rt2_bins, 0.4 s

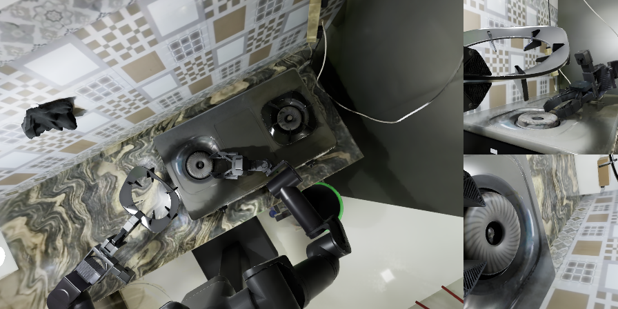R 381 -226 177, 48 78 -40, 85 -53 0, 61. L 339 89 293, 36 -93 -6, -2 5 -100, 7. Camera 290 -283 1146, 9 -5 -100, -50 -87 -1

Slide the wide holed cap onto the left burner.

0 129 131 128 128 128 128 105 128 128 128 128 128 128 255
